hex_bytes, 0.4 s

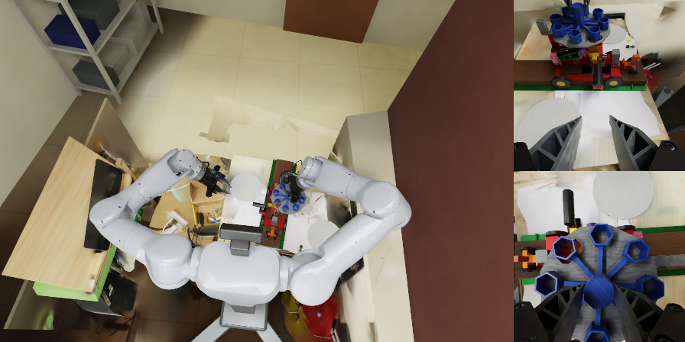R 165 1171 526, -25 97 8, 29 0 96, 27. L -100 1164 537, 70 70 -13, -19 0 -98, 28. Camera 1355, 2 88 48, 100 -2 0

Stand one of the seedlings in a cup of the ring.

8068047FA7F880A801894800800800800800800A82
